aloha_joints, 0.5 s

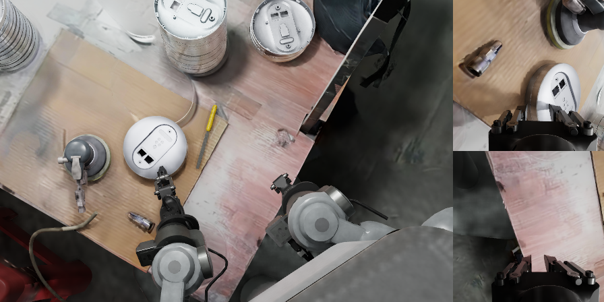R joints -95 69 5 128 -96 -25 -79, 209 -161 52, 28 -8 -96, 95 20 25, 24. L joints 78 -71 4 -105 -97 -20 -36, 367 41 35, 67 -18 -72, 70 -18 69, 38. Camera 164 10 1278, 14 -9 -99, -53 -85 0
[1.363, -1.241, 0.067, -1.829, -1.698, -0.352, -0.631, 0.42, -1.653, 1.199, 0.082, 2.241, -1.683, -0.437, -1.382, 0.26]

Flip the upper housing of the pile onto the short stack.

[1.386, -1.230, 0.067, -1.833, -1.699, -0.356, -0.621, 0.41, -1.653, 1.199, 0.082, 2.241, -1.683, -0.437, -1.382, 0.27]
